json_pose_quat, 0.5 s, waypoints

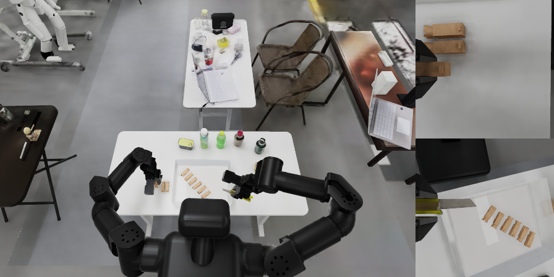R 322 -138 249, 12 33 -94, 97 -24 4, 23. L 439 303 50, -1 0 -100, -6 100 0, 17. Camera -91 -18 1378, 54 2 -84, 4 -100 0
{"right": {"position": [0.322, -0.138, 0.249], "rotation": [0.096, -0.774, -0.608, -0.152], "gripper": 0.023}, "left": {"position": [0.439, 0.303, 0.050], "rotation": [0.004, 0.028, -1.000, 0.000], "gripper": 0.017}}

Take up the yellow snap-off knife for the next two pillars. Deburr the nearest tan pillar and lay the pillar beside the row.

{"right": {"gripper": 0.000}, "left": {"position": [0.441, 0.306, 0.044], "rotation": [0.003, 0.031, -1.000, -0.002], "gripper": 0.000}}
